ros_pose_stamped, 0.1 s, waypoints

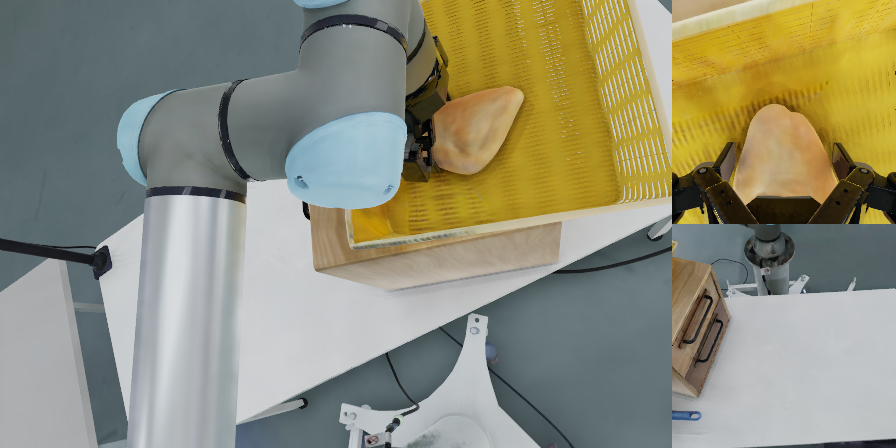R 580 -120 354, -1 0 -100, 99 -11 -1, 87. Camera 350 -251 887, 20 43 -88, 9 -90 -42
pose: {position: {x: 0.5802, y: -0.1197, z: 0.3542}, orientation: {x: -0.746, y: -0.666, z: 0.003, w: 0.002}}
gripper: {position: 0.0874}

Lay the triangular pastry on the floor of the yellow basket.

pose: {position: {x: 0.5799, y: -0.1195, z: 0.3774}, orientation: {x: -0.747, y: -0.664, z: 0.004, w: 0.001}}
gripper: {position: 0.0884}
